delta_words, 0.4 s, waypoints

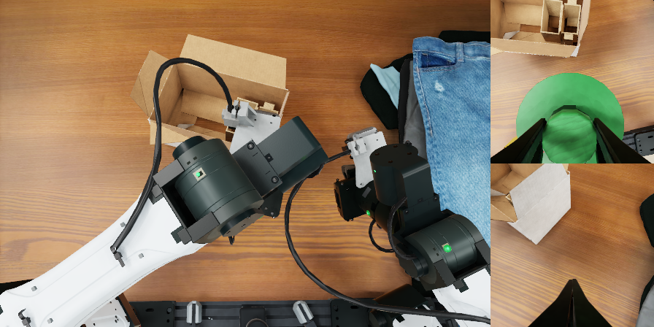R 187 663 214, -22 74 63, 94 -1 33, 0. L 18 576 174, 10 92 38, 98 -3 -20, 38. Camera 866, 2 95 32, 100 -2 0

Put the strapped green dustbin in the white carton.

R right 0 open 1 L left 28 up 51 away 89 tipaway 5 cw 32 tipleft 2 close 6
